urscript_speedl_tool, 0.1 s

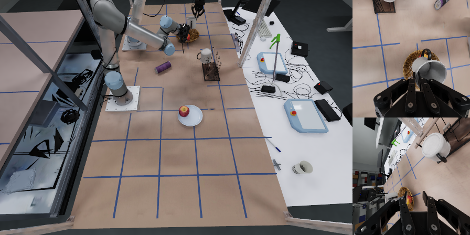R 73 758 1224, 53 67 52, -31 72 -62, 48. L 165 784 1549, -18 97 -18, -98 -16 13, 10. Camera 993, -3 86 51, 100 3 0

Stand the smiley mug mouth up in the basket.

speedl(in_tool([0.097, 0.118, 0.072, -0.85, 0.06, -0.95]), a=5) # right
rq_move(117) # right
speedl(in_tool([-0.015, -0.015, 0.014, 0.02, -0.15, -0.15]), a=5) # left
rq_move(255) # left
